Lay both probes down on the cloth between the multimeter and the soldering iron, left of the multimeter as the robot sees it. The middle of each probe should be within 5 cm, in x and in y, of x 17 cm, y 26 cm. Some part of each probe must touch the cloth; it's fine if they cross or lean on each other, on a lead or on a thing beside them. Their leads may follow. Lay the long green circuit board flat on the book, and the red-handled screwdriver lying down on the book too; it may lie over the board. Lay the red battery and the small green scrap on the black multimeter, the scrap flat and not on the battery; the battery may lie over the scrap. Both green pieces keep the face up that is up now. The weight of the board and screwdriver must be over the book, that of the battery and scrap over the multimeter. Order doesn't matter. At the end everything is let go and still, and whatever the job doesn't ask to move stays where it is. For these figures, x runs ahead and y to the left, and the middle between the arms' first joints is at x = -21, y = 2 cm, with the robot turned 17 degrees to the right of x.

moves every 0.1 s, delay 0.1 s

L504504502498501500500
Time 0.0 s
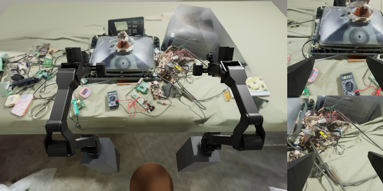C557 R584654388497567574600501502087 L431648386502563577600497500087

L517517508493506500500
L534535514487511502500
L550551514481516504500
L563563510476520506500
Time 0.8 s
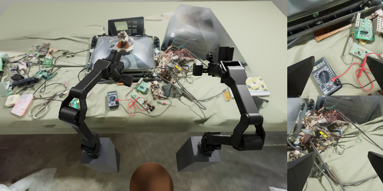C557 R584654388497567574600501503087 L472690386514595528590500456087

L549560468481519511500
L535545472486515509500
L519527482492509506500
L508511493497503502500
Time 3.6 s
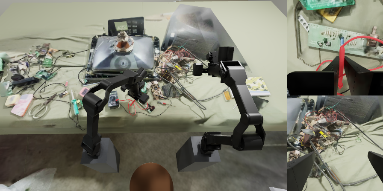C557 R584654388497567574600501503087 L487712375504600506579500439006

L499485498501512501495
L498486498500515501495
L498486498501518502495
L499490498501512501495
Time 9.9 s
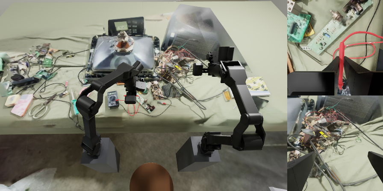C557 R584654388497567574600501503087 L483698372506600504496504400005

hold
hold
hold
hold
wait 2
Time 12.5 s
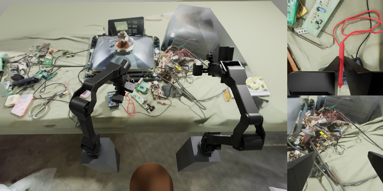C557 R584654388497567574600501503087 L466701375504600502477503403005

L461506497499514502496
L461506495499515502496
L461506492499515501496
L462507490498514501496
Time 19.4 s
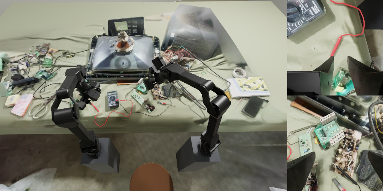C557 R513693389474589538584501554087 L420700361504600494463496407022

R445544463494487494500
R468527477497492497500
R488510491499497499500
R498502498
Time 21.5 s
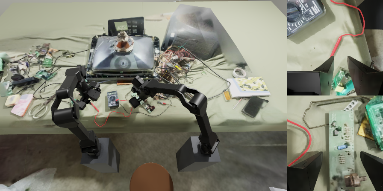C557 R494718377476593528575499567054 L420700361504600494463496407022

R500500499500500500484
R500500500500500500493
R500500500500500500493
R499500500500500500493
R500494500
R500488499
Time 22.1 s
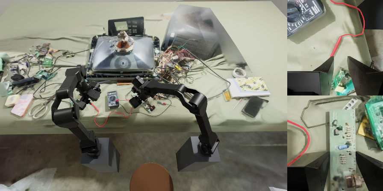C557 R495718377476593528575500566038 L420700361504600494463496407022

R500487499
R499485500
R500486500
R501486500
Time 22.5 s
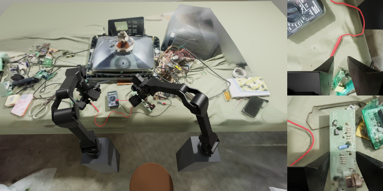C557 R494713377476593527575500567038 L420700361504600494463496407022

R500486500
R500485500
R500486500
R500493500
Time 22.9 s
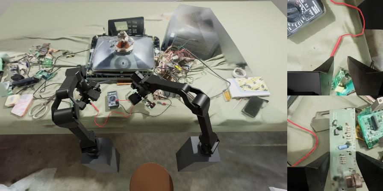C557 R494707377476593528575500567038 L420700361504600494463496407022

hold
hold
hold
R506499505500502500490
R524493517500509500490
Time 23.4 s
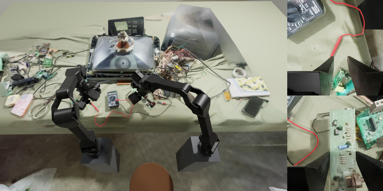C557 R495706378476593528575500566038 L420700361504600494463496407022

R549485533500518500490
R574479544499526500490
R593475545499532500490
R606472539500536500490
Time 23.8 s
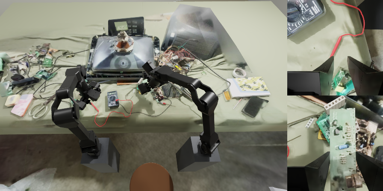C557 R516700391484593533590500544037 L420700361504600494463496407022

R614471528500538500490
R612472515500536500490
R603475503500534500490
R587479494500529500490
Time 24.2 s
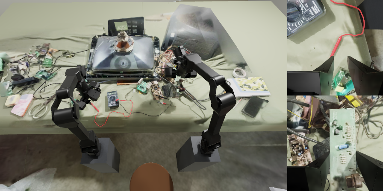C557 R565687401505593536599499489037 L420700361504600494463496407022

R566485490500523500490
R539491492500514500490
R515496496500505500490
R502500499
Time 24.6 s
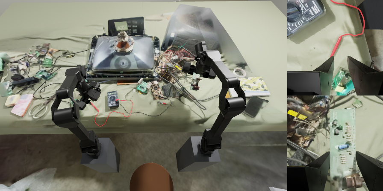C557 R583682399513593534595499467037 L420700361504600494463496407022

hold
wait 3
R506501503500502500490
R522502511501508501490
R544506521501516501490
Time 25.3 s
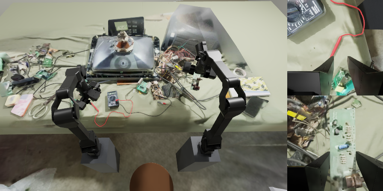C557 R584682399513593534594499466037 L420700361504600494463496407022

R568510526501523500490
R588514526501528500490
R605518520501531500490
R617523508501533500490
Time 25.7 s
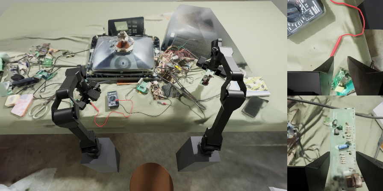C557 R613687409523593529578500437037 L420700361504600494463496407022

R622527494502534499490
R617530481502533500490
R608529471501530500490
R591526466501526499490
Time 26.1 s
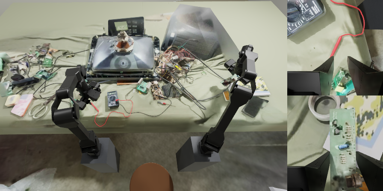C557 R666701404535592515536501407037 L420700361504600494463496407022

R568520468501520499490
R539513480501511500490
R516505492500504500490
R502501500
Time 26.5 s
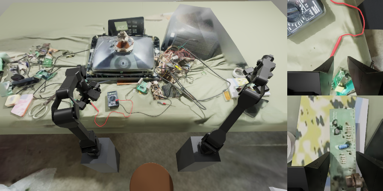C557 R684707394539592509518502402037 L420700361504600494463496407022

R499500501
R500500500
hold
hold
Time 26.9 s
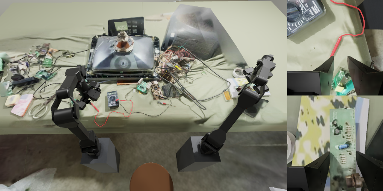C557 R684707395538592509518501402037 L420700361504600494463496407022

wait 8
R500506501
R501512503499500501490
R502515504
R501513504498500501490
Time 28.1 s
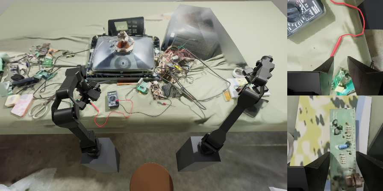C557 R685710395538592508518501402037 L420700361504600494463496407022

R501512502
R501511501
R501506500500500501519
R500503500500500501519
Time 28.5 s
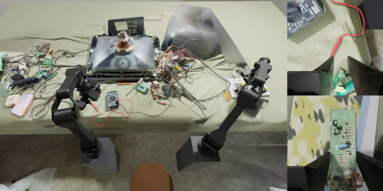C557 R685715396537593506519499402042 L420700361504600494463496407022

R500500501500500500514
hold
hold
hold
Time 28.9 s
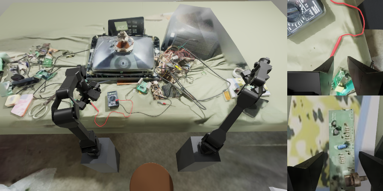C557 R685714396537593506519499402057 L420700361504600494463496407022

hold
R500494499501500499500
R500489499502500498500
R500485500
R501485500502500498500
R499486500
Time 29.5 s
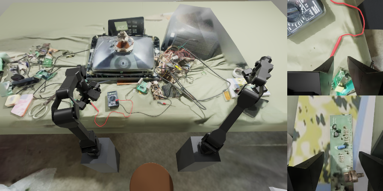C557 R685709396539592509519501402057 L420700361504600494463496407022

R498487499501499498500
R498485499
R498486499501499498500
R498486497500498499500
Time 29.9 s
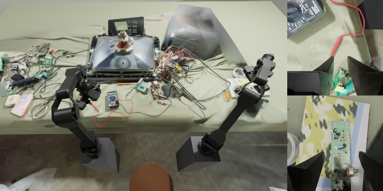C557 R685704396541591510519502402057 L420700361504600494463496407022

R496486497499496499500
R496486497498495500500
R496487496498496500500
R496487496498496500500
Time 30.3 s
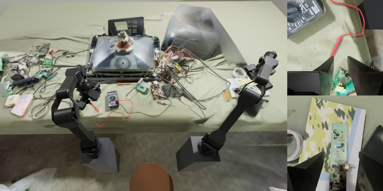C557 R684699395541590511524501403057 L420700361504600494463496407022

R496486496498496499500
R496486496498496499500
R496488497498497499500
R498493498
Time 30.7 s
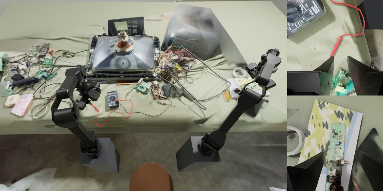C557 R683693393541590511529498404057 L420700361504600494463496407022

R499497500
hold
hold
hold
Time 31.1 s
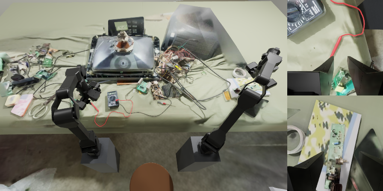C557 R682692393542590511530497405057 L420700361504600494463496407022

hold
R495500503500497501500
R481501512500491502500
R461502525499481502500
R439502536499472503500
R420503540498464503500
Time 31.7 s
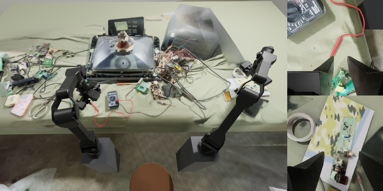C557 R672692399537591517546497411057 L420700361504600494463496407022

R403503538499458503500
R388505531499452503500
R376506520500448502500
R369506506501445502500
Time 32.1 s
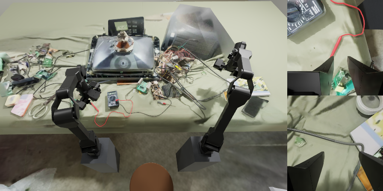C557 R625694414513593534593500462057 L420700361504600494463496407022

R367508490502443502500
R371508473503443502500
R379509458504444502500
R391510447506446502500
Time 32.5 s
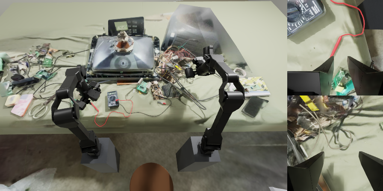C557 R574696405480591536592504540057 L420700361504600494463496407022

R407510440507450503500
R423511437506456503500
R439509440506461504500
R455508447505468503500
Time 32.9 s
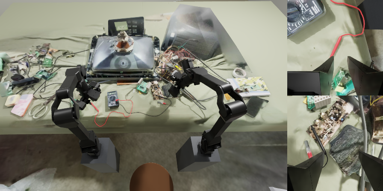C557 R544699384458587525555503583057 L420700361504600494463496407022

R470506460504477503500
R483503476502487502500
R494501490501495501500
R499499499
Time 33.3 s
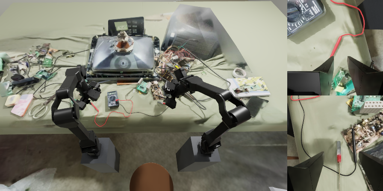C557 R533701370449585515529500596057 L420700361504600494463496407022

hold
hold
hold
hold
R500505500500500500465
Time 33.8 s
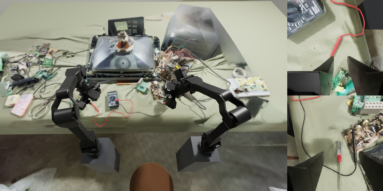C557 R533701370449584516530500596057 L420700361504600494463496407022

R500512499500500500465
R499516499500500500481
R500512499
R500512500
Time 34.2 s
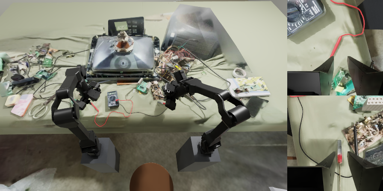C557 R533706370449584516529500596024 L420700361504600494463496407022

R500514500
R500516500
R500511499
R500511499
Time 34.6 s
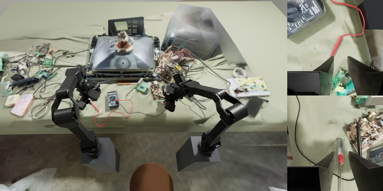C557 R533710370449584516529500596023 L420700361504600494463496407022

R500513500
R500516500
R500510499
R500508499
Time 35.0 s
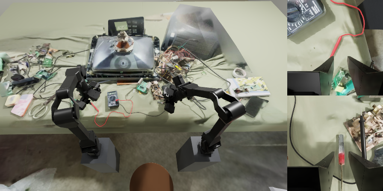C557 R533715369449584516529500596023 L420700361504600494463496407022

R500510500
R500510501
R500509500
R500505499499499500477
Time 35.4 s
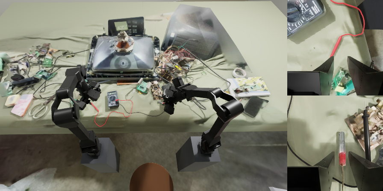C557 R533718369448584516529500596023 L420700361504600494463496407022

R501503499499499500477
R500500500500500500490
R500500500500500500492
R500500500500500500492
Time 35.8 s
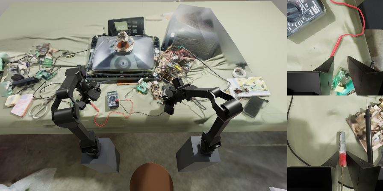C557 R533719369448584515528500596009 L420700361504600494463496407022

R500500500500500500492
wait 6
R501495500
R501488500
R501485500
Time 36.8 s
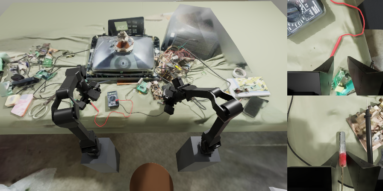C557 R533718369448584515529501596009 L420700361504600494463496407022

R501485501
R500486500
R500485500
R500484501
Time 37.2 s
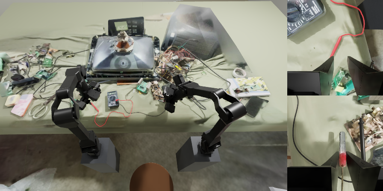C557 R533712369448584515529501596009 L420700361504600494463496407022

R500485501
R500485500
R500485499
R500484500
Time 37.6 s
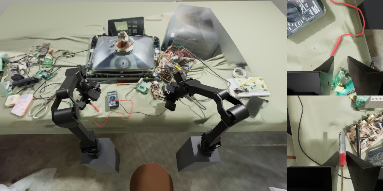C557 R533706369448584515529501596009 L420700361504600494463496407022

R499486500
R500485500
R500485500
R500484500
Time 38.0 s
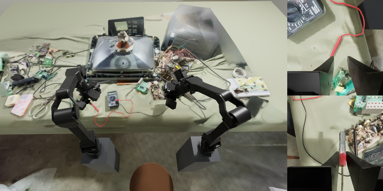C557 R533701369448584515529501596009 L420700361504600494463496407022

R500486500
R499492500
R499497500
hold
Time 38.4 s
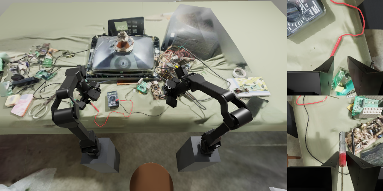C557 R533696369448584515529500596009 L420700361504600494463496407022

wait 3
R502499503500502500492
R506499511499506499492
R513498522498513498492
R521499532497519497492
R530499541496525497492
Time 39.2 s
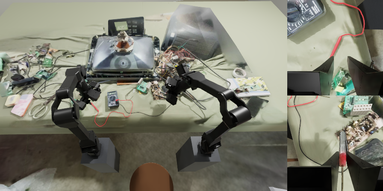C557 R537696375452586519539501592009 L420700361504600494463496407022

R539499548496530497492
R549500552496535497492
R559500555496539497492
R569500555497543497492
